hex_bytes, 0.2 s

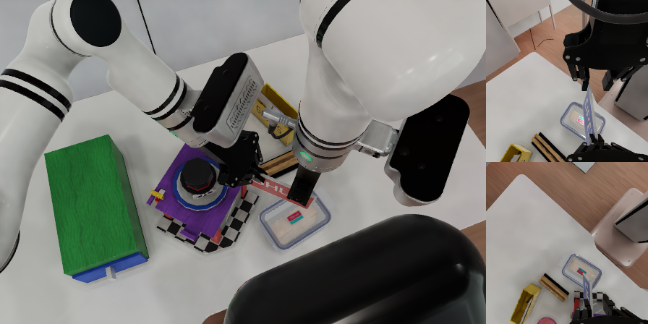R 84 473 186, 5 99 10, -43 12 -90, 26. L 23 531 220, 55 82 -14, -41 13 -90, 4. Camera 767, 0 91 41, 100 0 0

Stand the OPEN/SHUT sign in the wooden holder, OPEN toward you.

80080080080080080093D8177F280D7F37F8812FFF
